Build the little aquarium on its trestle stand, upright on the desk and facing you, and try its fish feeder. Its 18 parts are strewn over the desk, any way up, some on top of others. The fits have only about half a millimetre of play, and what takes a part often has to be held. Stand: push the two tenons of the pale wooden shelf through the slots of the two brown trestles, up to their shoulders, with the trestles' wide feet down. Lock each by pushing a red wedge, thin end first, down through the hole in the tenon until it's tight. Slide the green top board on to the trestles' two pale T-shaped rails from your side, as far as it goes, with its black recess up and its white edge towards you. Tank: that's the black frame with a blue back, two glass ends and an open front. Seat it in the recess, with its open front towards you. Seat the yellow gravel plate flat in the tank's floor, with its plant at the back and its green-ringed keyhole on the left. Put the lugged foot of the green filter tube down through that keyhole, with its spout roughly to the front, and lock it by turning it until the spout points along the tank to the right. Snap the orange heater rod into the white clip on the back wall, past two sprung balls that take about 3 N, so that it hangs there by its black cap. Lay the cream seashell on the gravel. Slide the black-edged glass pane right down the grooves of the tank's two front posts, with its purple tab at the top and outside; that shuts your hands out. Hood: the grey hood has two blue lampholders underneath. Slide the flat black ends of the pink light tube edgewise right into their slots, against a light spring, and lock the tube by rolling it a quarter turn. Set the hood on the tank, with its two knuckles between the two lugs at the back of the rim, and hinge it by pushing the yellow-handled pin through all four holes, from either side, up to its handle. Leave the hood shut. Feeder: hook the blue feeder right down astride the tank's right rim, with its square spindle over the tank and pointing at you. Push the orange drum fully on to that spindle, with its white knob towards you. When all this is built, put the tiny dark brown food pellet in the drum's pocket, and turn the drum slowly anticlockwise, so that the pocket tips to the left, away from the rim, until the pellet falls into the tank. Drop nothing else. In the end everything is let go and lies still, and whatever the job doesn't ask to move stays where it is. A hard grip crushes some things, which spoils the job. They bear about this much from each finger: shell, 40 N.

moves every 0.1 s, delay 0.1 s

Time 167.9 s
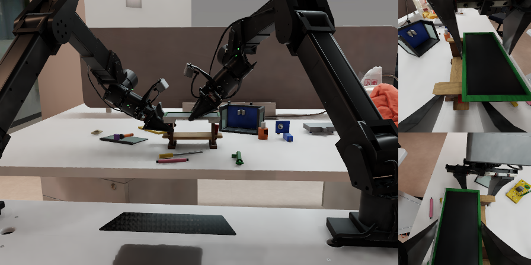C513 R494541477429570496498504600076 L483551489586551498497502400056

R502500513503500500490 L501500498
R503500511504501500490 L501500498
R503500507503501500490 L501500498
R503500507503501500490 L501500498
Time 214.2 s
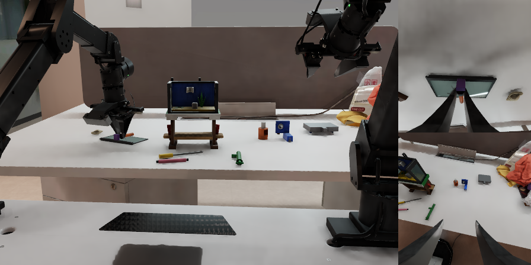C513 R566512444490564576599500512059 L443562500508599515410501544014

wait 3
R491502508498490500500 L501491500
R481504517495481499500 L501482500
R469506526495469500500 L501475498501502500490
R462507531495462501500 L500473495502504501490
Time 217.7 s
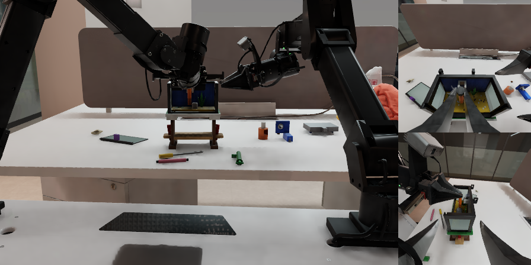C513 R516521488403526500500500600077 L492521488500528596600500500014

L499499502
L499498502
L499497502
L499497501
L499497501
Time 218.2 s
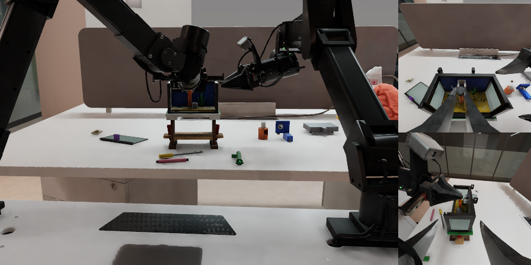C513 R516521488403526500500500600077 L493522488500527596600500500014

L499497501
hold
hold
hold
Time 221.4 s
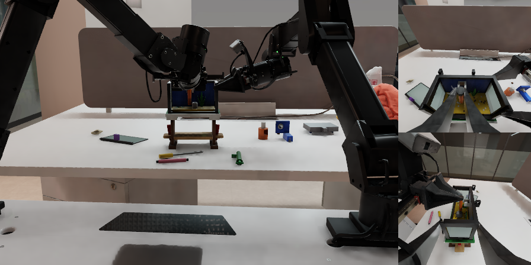C513 R511523488403526499499500600064 L492521488499526596600500501014

L501500503
L502501503
L502502503
L502504503
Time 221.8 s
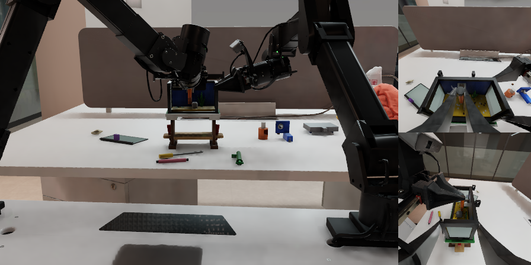C513 R511523488403526499499500600064 L493521489499526597600500501014

L501504503
L501503503
L502502503
L502501503
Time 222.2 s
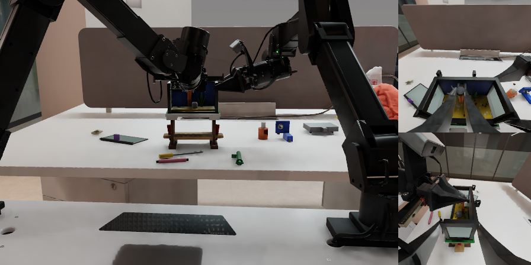C513 R511523488403526499499500600064 L492522490499526597600500501014

L502501503
L502501503
L501501504
L501502504
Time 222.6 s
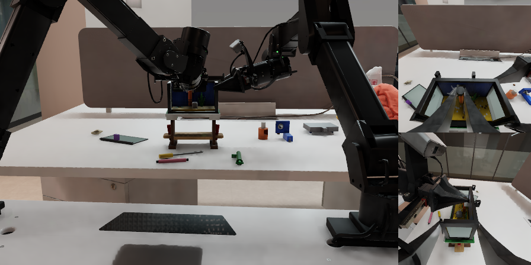C513 R511523488403526499499500600064 L493522491499526597600500501014

L501502505
L501501505
L501501504
L501502503
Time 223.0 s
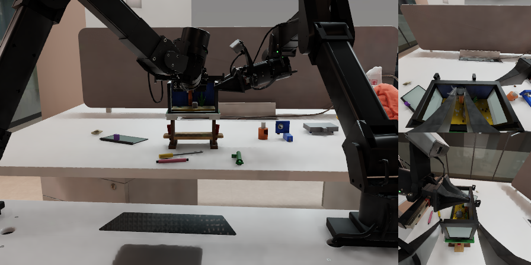C513 R511523488403526499499500600064 L493522493499526597600500501014

L501502502
L501502502
L501502501
L500502501
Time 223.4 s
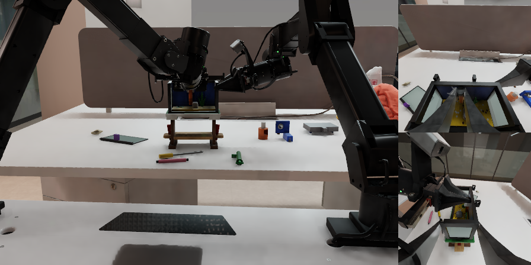C513 R511523488403526500500500600064 L493522493499526597600500501014

L500502501
L500502501
L500502501
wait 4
R500500500500500500514 L500500500
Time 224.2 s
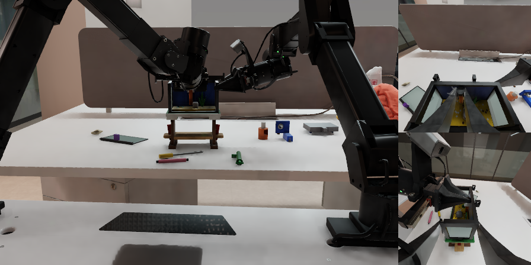C513 R511523488403526500500500600064 L493522493499526597600500501014

R500500500500500500513
R500500500500500500511 L499500500500500500514
R501504502 L501499498501500500508
R501505502 L501499498501500500505
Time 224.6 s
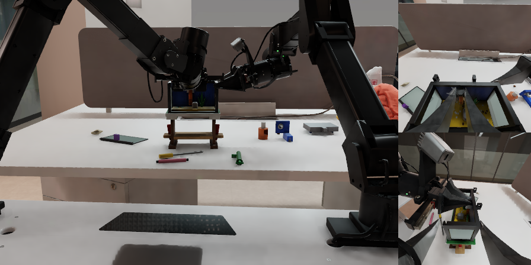C513 R511521487403523499499500600075 L493522494500527596600500500023

R501505502 L501499498
R501505502 L500498499
R501503501
R500502500 L501496491500501499500
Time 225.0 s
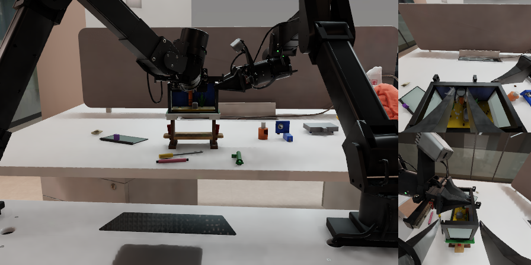C513 R511522488403525499499500600075 L493522494500526597600500500022

L502494482500503499500
R508499501500502499500 L500482474500506499500
R517497501500504499500 L497471472500508498500
R526495499497507497500 L485459477498519497516
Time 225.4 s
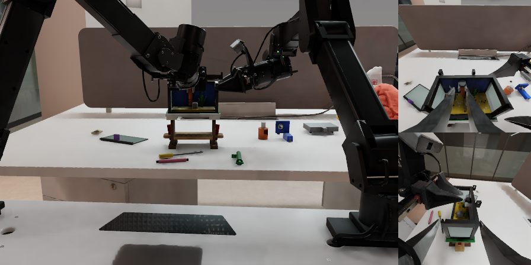C513 R513522487403526501501500600075 L491517486505526596600499495022

R531494497494510496500 L477456480496529498516
R527498486482515488500 L470469483498537498532
R522502477471520481500 L469486480500542498524
R515507470465524476479 L473503478504543498513
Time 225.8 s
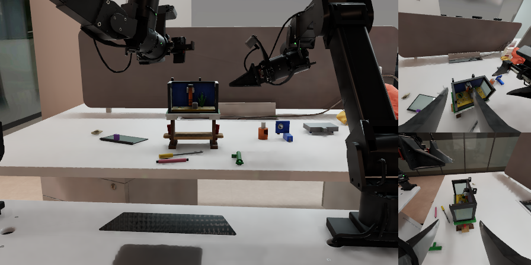C513 R524521483409541512520517596075 L479505480543528586590494457058

R509512467462526475479 L475504477508541496500
R504516465463529474464 L478512479511535496500
R502517463465531473475 L480517479512531496500
R501518462471534471484 L486519483510522497500
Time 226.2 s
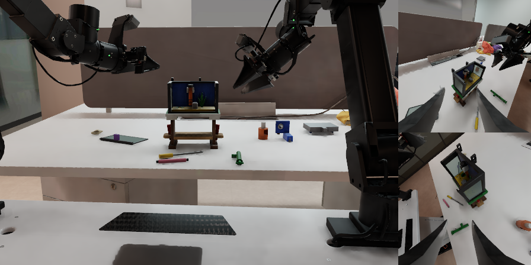C513 R525524470433573513559541569034 L467511474576519563564495424059

R500520461475536470495 L491519487508516498500
R501526462483539470500 L496513491506510499500
R502531463489540469500 L498509494504507499500
R503540473498537473500 L499505496503504499500
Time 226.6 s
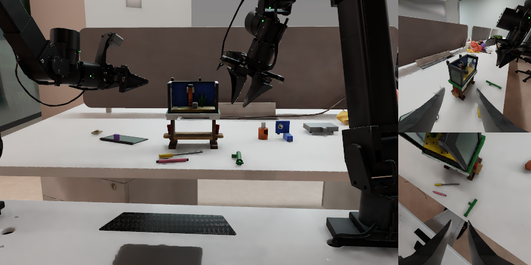C513 R523533454473595513594523526030 L464518471583514553554499416059

R503547481505534477500 L500505496502503499500
R504545494507525485500 L501502497501503499500
R504539505507517491500 L502501497
R503530510505509496500 L502500498
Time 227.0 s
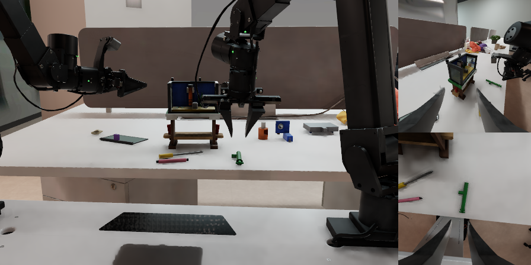C513 R523549447499598521600502497030 L464519471584513552553500415059

R503526509503505498500 L501499498
R502517507502503499500 L501499498
R502512505 L502499498
R503508504 L502499498
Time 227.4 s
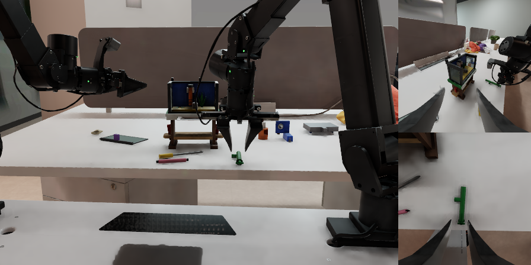C513 R523556449500597523600501493030 L464519471585512552552500415059

R503507503
R503505502
R503504502
R503504501
